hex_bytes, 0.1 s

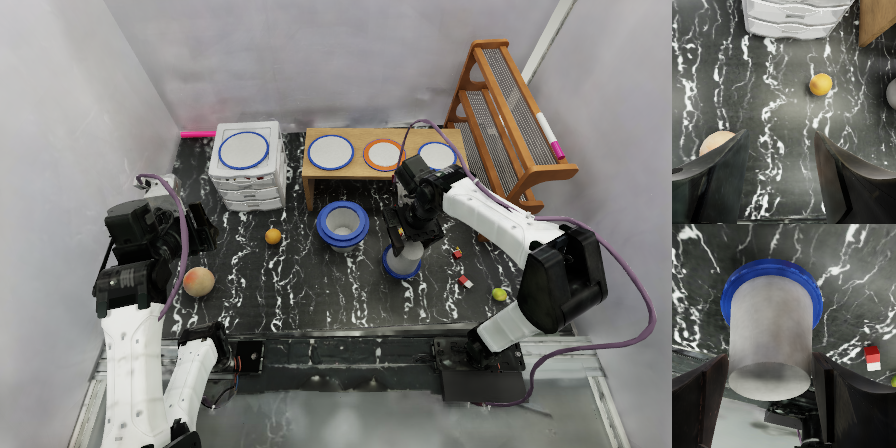R 163 726 360, -15 98 11, 95 11 30, 67. L -299 605 342, 5 56 83, 98 -16 6, 49. Camera 846, -2 86 51, 100 2 0

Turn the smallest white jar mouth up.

82677F7AC8E08E87B4B4D7E68B77D76B88AC82277C
